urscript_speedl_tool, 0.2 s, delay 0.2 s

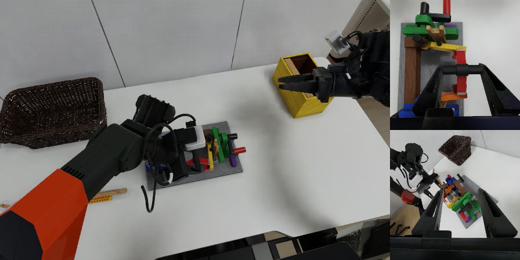R 198 402 357, -95 22 20, 29 52 81, 49. L 2 545 232, 64 75 14, 20 1 -98, 49. Camera 671, 0 86 51, 100 0 0

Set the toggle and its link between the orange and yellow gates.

speedl(in_tool([0.000, 0.000, 0.000, 0.00, 0.00, 0.00]), a=5) # right
rq_move(115) # right
speedl(in_tool([-0.015, 0.001, 0.013, 0.02, 0.03, 0.02]), a=5) # left
rq_move(150) # left
